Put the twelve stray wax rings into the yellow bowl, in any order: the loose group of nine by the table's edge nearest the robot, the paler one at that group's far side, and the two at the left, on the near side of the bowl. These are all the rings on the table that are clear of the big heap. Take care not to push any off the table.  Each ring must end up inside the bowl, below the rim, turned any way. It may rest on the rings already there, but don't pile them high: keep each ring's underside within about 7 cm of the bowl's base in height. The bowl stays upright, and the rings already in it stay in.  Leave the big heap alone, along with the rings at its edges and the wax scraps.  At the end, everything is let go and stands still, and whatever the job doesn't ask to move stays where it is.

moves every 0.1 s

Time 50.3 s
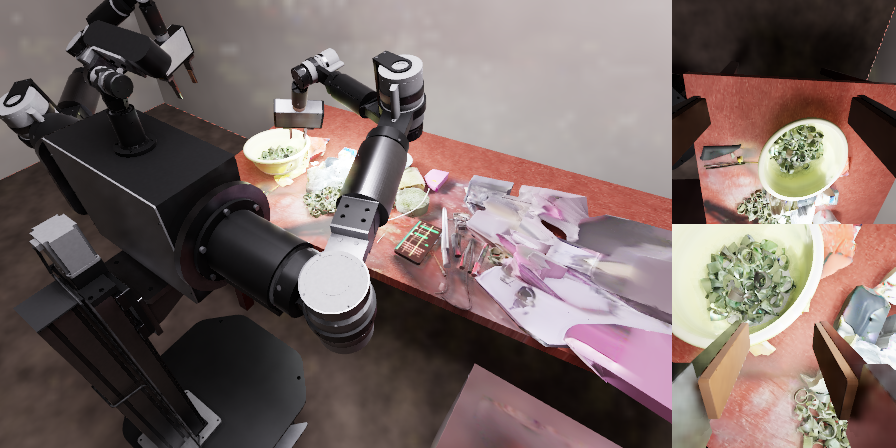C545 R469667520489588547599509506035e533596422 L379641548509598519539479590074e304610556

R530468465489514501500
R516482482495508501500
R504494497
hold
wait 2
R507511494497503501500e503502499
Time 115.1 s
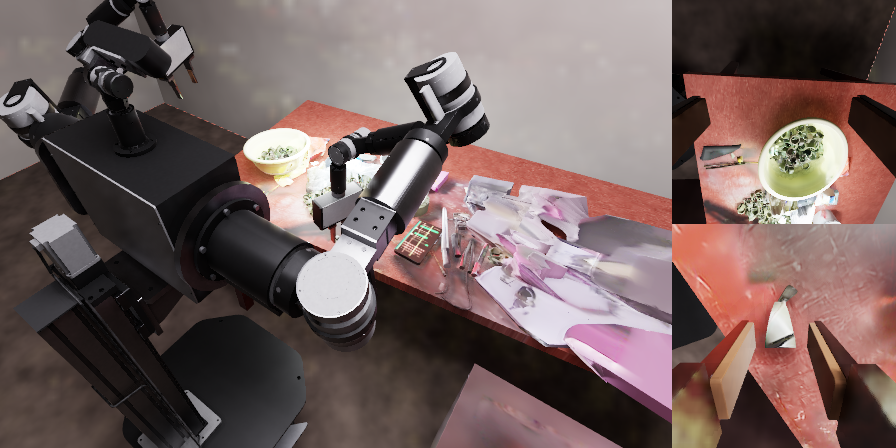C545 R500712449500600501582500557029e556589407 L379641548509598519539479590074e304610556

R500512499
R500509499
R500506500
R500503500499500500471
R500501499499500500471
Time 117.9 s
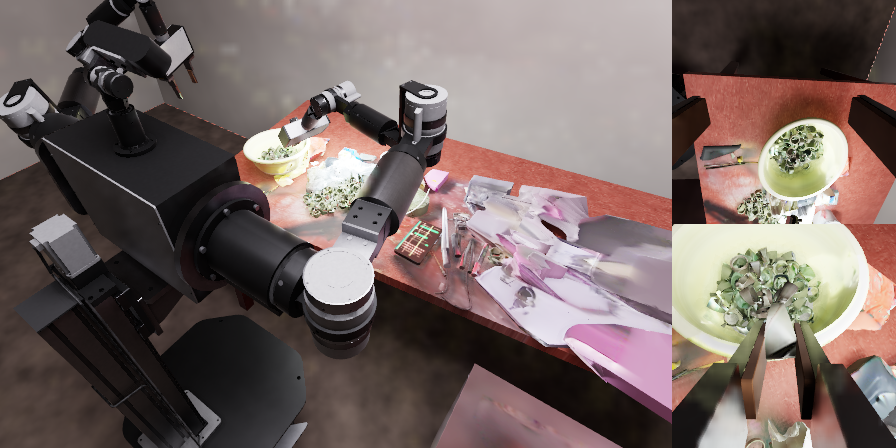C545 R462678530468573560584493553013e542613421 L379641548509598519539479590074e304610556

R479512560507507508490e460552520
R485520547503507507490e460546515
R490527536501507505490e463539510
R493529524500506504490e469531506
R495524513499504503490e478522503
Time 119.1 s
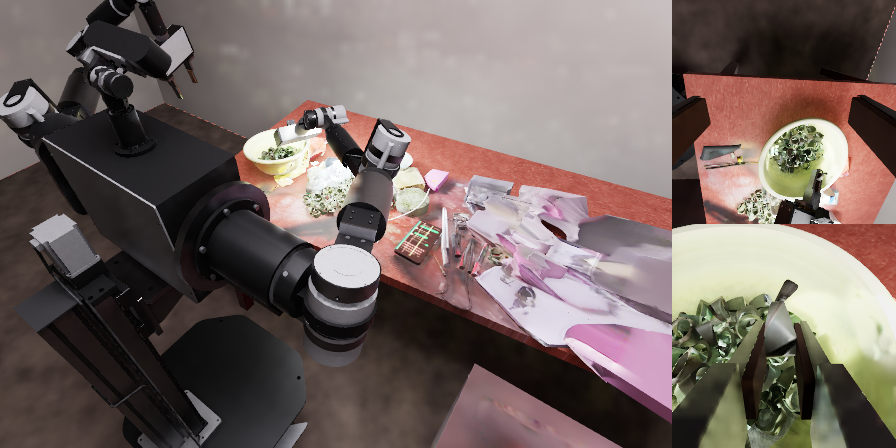C545 R456692552470567568591499541013e520637428 L379641548509598519539479590074e304610556

R499508504500501501490
R498510504
R498510503
R498509503
R498508503
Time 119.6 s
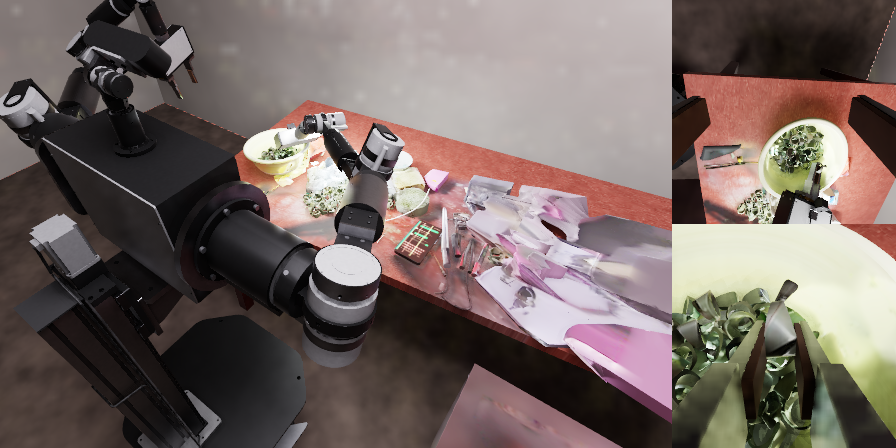C545 R455697554470567568591500541013e517640428 L379641548509598519539479590074e304610556

R499504501499500500514
R499501500499500500512
hold
hold
hold
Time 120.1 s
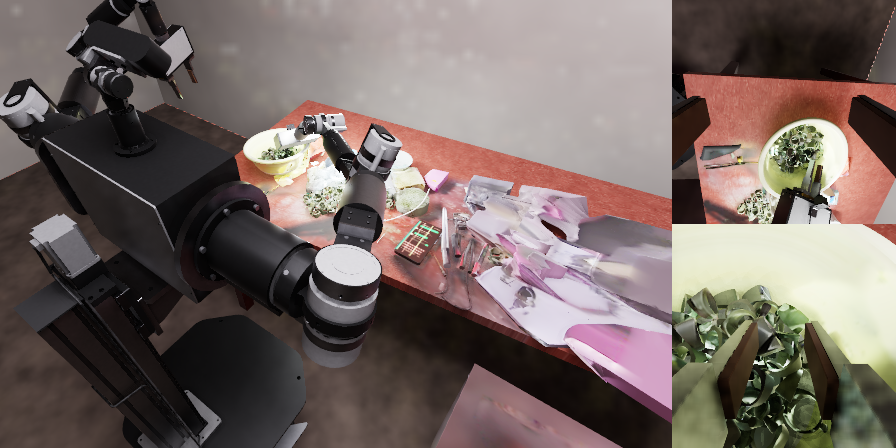C545 R455698555470567568591501540025e516639428 L379641548509598519539479590074e304610556

hold
R503483493
R506467487
R514459480493500496540e520473499
R517456474486499493540e506461503
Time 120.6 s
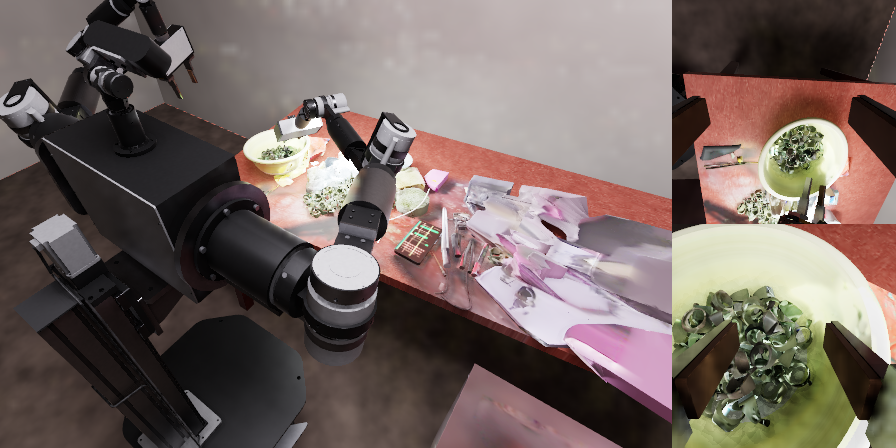C545 R459685547472574561591501541056e523631428 L379641548509598519539479590074e304610556

R519456470484499493527
R521461467484500492510
R523465464485500492500
R523467463485500493500
R524468463489500495500
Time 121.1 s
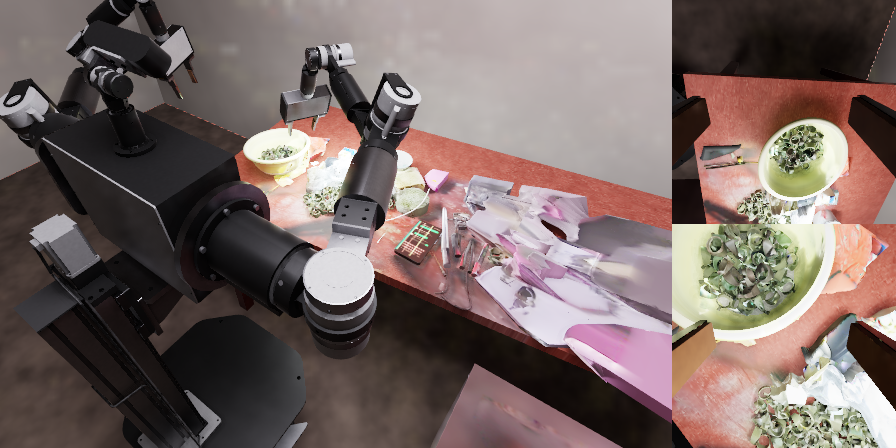C545 R471666526483592535591501541074e524610427 L379641548509598519539479590074e304610556

R523468463494500497500
R525470462497500498500
R525470462
R516483480
R505496497
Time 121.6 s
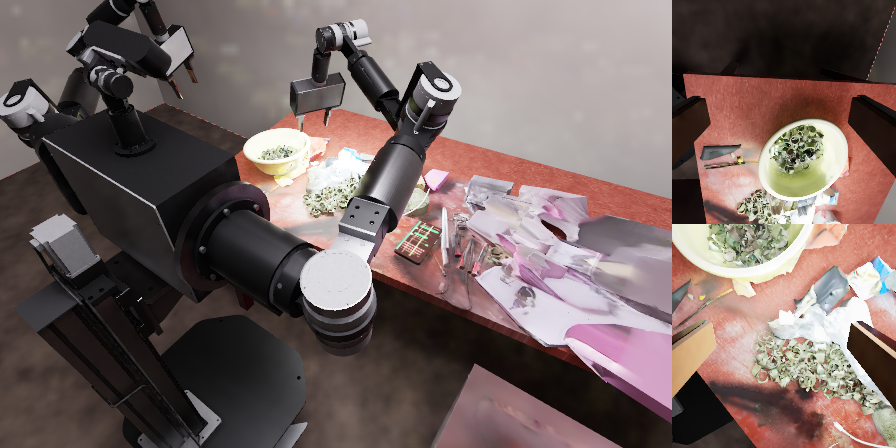C545 R481653510486594531591500542074e539602421 L379641548509598519539479590074e304610556

hold
hold
hold
hold
hold
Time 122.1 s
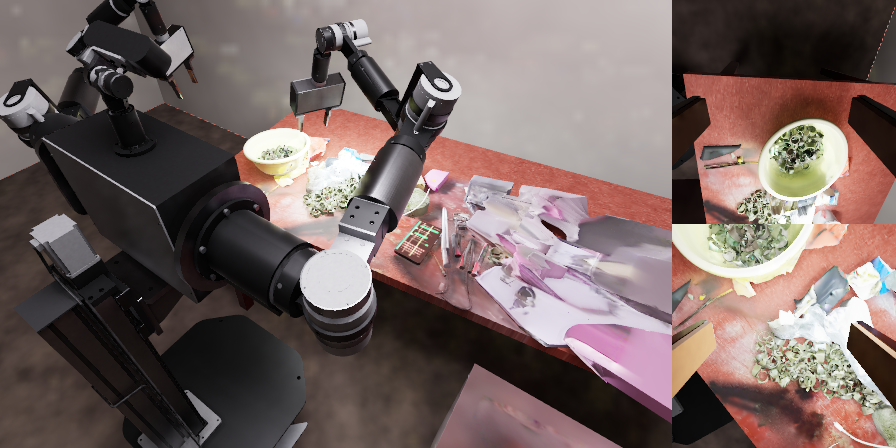C545 R481653510486594531591500542074e539602421 L379641548509598519539479590074e304610556

hold
hold
hold
hold
hold
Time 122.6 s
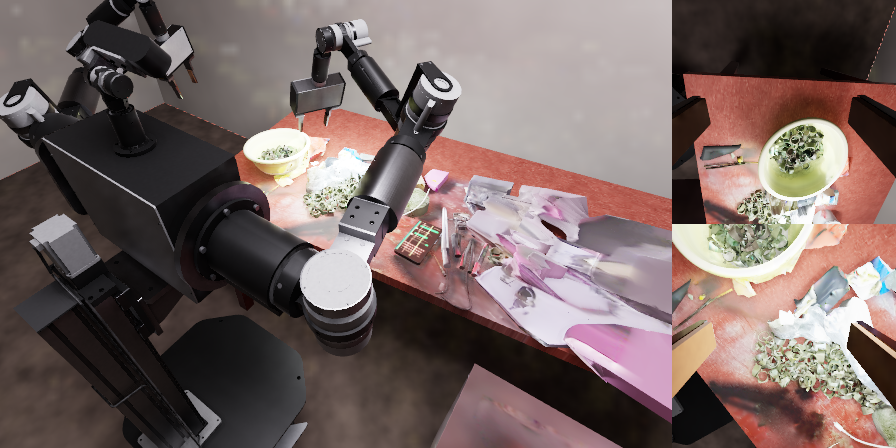C545 R481653510486594531591500542074e539602421 L379641548509598519539479590074e304610556

hold
hold
hold
hold
hold
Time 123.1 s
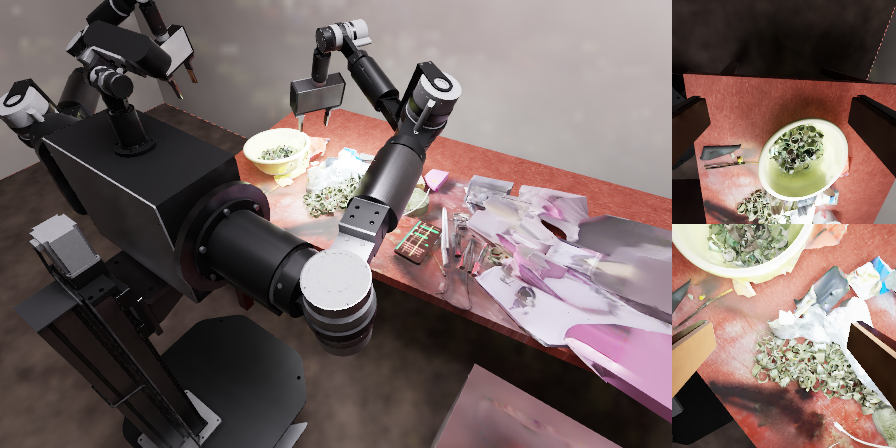C545 R481653510486594531591500542074e539602421 L379641548509598519539479590074e304610556

done
